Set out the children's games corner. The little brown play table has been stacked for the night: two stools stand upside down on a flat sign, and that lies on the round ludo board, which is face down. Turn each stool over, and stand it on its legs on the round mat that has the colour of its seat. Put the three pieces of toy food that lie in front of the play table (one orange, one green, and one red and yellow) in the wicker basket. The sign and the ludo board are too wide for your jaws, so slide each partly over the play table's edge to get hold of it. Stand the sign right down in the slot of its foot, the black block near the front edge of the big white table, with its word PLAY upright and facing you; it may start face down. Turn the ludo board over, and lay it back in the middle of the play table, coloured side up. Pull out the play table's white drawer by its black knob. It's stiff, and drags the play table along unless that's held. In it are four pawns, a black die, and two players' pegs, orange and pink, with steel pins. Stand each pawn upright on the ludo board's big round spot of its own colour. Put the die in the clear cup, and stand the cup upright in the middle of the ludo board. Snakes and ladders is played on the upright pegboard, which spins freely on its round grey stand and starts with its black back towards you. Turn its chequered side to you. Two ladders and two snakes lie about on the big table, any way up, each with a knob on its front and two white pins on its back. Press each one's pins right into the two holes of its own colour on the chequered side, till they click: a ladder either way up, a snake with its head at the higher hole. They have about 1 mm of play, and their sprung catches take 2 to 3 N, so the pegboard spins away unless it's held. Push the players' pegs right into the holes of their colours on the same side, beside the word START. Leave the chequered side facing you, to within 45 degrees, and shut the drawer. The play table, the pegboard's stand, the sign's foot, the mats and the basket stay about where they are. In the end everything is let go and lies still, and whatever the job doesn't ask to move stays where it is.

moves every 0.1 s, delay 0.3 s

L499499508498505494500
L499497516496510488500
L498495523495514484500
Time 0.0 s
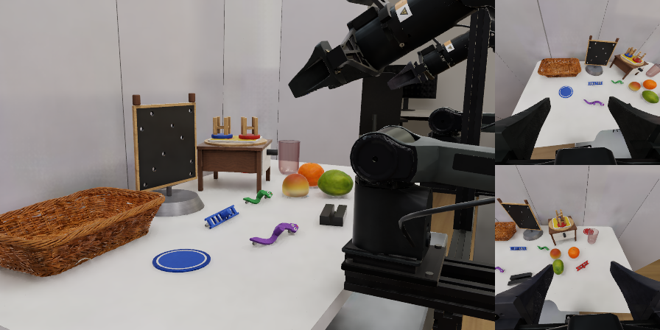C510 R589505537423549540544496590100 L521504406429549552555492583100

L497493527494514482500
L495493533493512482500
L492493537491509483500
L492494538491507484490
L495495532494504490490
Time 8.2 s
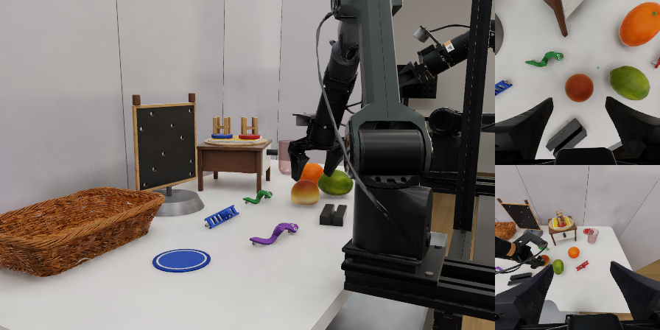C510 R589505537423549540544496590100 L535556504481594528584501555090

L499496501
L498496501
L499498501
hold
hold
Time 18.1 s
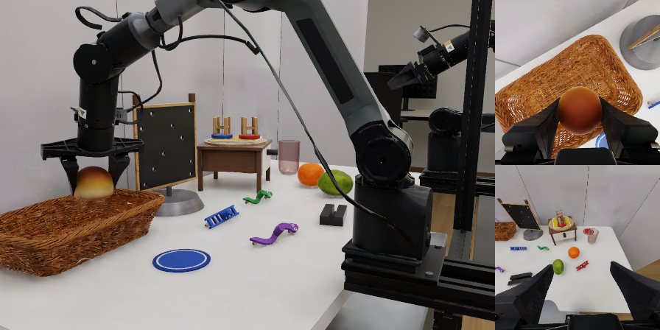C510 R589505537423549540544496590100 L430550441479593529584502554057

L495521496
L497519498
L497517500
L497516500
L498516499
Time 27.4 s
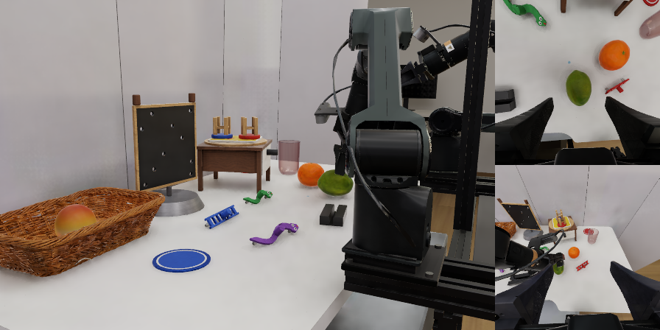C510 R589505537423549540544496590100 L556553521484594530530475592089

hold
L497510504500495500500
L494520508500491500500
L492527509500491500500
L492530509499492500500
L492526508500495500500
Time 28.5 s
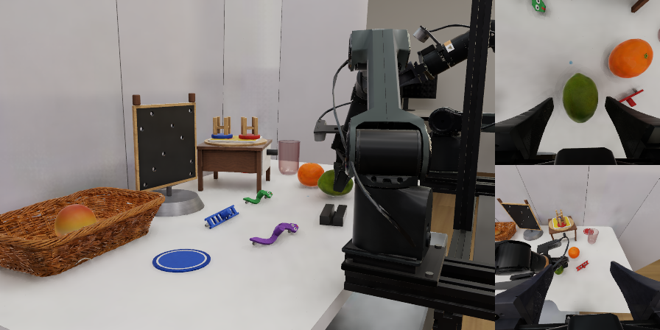C510 R589505537423549540544496590100 L554565524479594527521477595089

L496501504
L496500504
L496500504501499499495
L496500504501499499495
L497500503501500499492
L498500501500500499492
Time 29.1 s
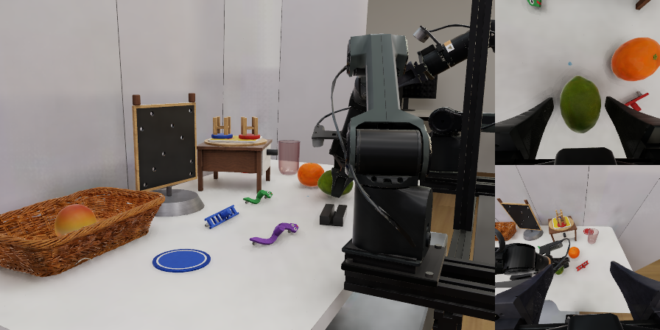C510 R589505537423549540544496590100 L553567525479594528521476595089

L500501500500500500492
L501501499500500500492
L501501499500500500492
L501501499499500500492
L501501498499500500492
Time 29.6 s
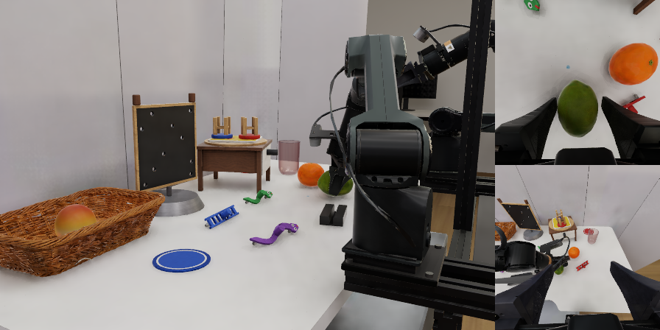C510 R589505537423549540544496590100 L552567526479593529520475595075

L501501498499500500492
L500500499499500500492
L500500499500500500492
L500500499500500500492
L500500499500500500492
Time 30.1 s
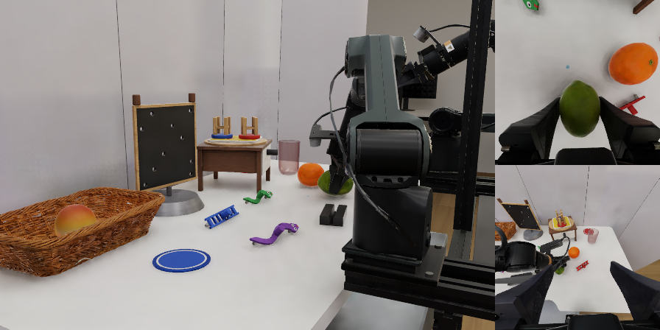C510 R589505537423549540544496590100 L552567526479593529520475595062

L500500499500500500492
L500500499500500500492
L500500499500500500492
L500500499500500500495
L500500500500500500495
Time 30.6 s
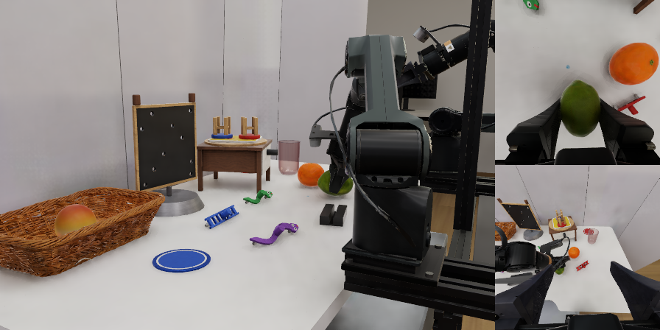C510 R589505537423549540544496590100 L552567526479593529520475595051

L500490499500500500506
L500480499
L500471499
L500464501
L501470503
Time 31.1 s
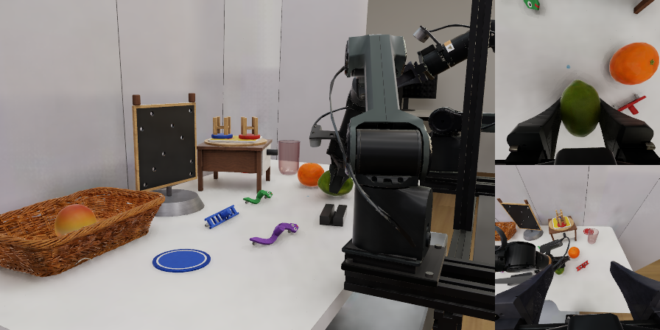C510 R589505537423549540544496590100 L552567526479594529520475595051

L501480504
L501488503
L501491504
L501492504
L501492504
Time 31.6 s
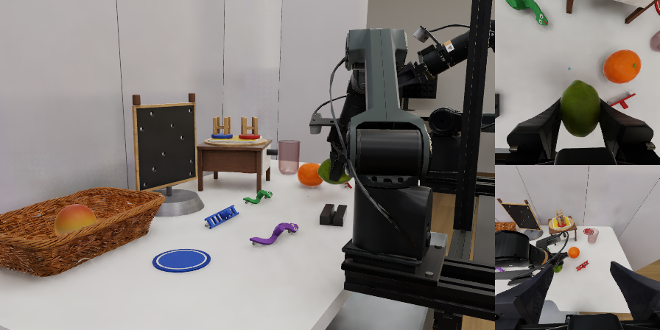C510 R589505537423549540544496590100 L552560525479594527520477595051

L501493503
L501494502
L500496502
hold
hold
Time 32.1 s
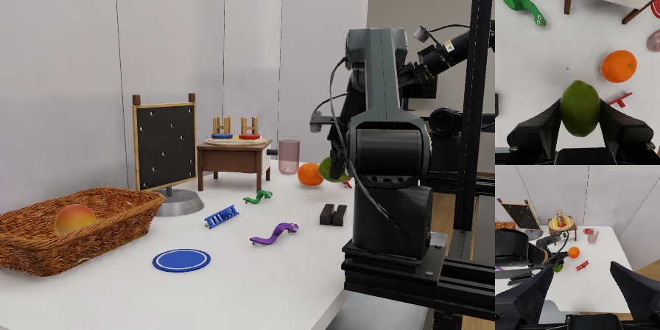C510 R589505537423549540544496590100 L552559526479594528520476595051

hold
hold
L490489484499498500500
L480477469499495500500
L472474464500493500500
L468477469502493500500
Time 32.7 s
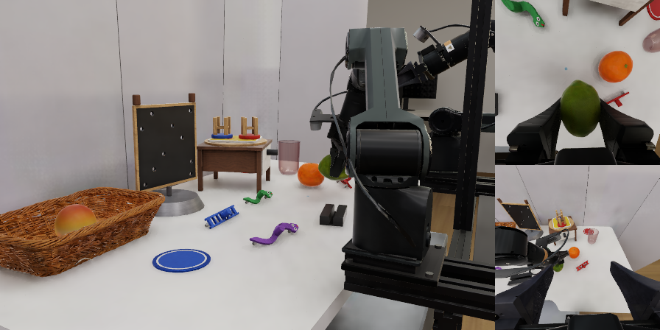C510 R589505537423549540544496590100 L552557526479594529520475595051

L468483472502493500500
L477491482501495500500
L476493483501495501500
L472493481501495501500
L467492476501494501500
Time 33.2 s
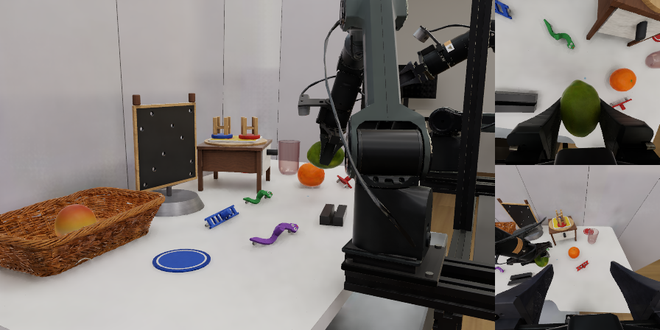C510 R589505537423549540544496590100 L542547512478594526512477596051

L472494482501495501500
L472495482501495501500
L469495480501495501500
L465495476501494501500
L471496482501495501500
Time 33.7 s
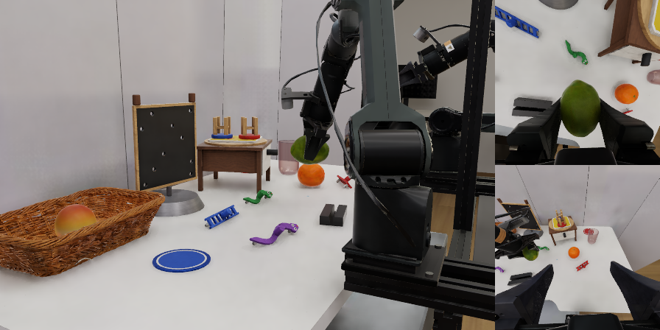C510 R589505537423549540544496590100 L532543504477594524505476597051

L472497482500496502500
L469497481500496502500
L465497477500495502500
L471498482500496501500
L470499482500496501500
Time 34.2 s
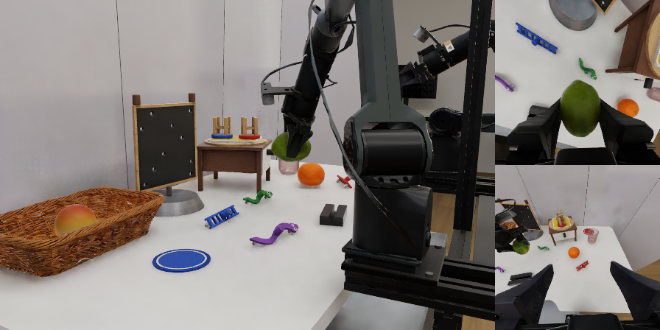C510 R589505537423549540544496590100 L520540495475594522496476597051

L468499481500496501500
L464499477500495501500
L472500482500496501500
L472501483501495501500
L469502481501495500500
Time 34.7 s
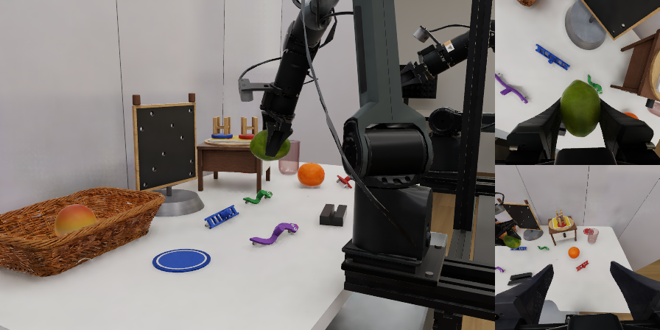C510 R589505537423549540544496590100 L508538487472594520490476597051

L465502479501495500500
L472502483500496500500
L472502484500495500500
L470503483500495500500
L465503480501494500500
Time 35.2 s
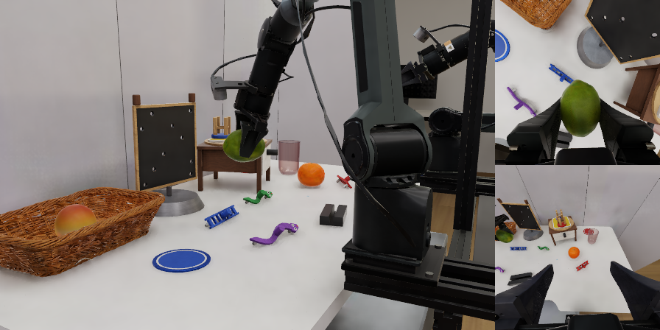C510 R589505537423549540544496590100 L494537479470594518482476595051

L472503484501495500500
L472504484501495500500
L469505483500495500500
L465505482500495500500
L471505486500496501500
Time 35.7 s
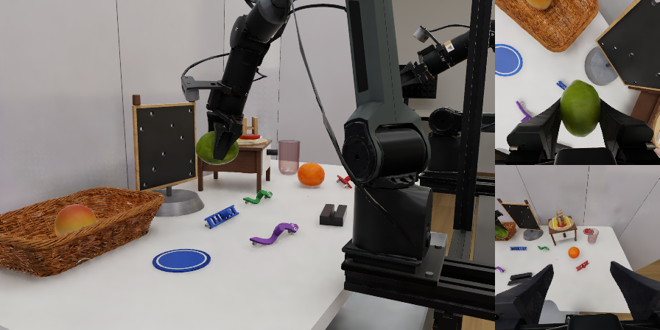C510 R589505537423549540544496590100 L481537471469594515474476594051

L470507487500496501500
L467510487501495500500
L462510485501494500500
L469509488500495500500
L469510489500495500500
